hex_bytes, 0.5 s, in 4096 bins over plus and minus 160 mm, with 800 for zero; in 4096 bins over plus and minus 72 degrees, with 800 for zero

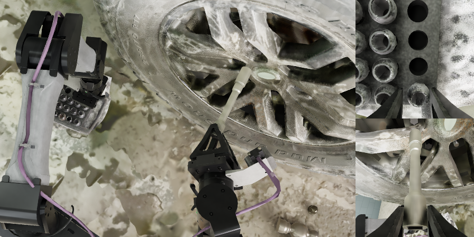R 69 678 229, 6 22 97, 40 89 -23, 21. L -264 1098 487, -23 97 9, 37 0 93, 25. Camera 1138, 0 93 36, 100 0 0

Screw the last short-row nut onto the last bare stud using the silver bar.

7F57FC8008027FB808FFF7F48018297FC7FC803FFF
